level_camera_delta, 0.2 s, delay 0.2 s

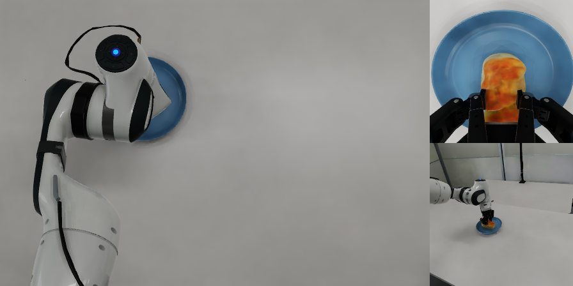R -168 1163 235, -1 100 0, -11 0 -99, 41. Camera 1195, 0 99 11, 100 0 0

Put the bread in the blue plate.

R501496499500501499461
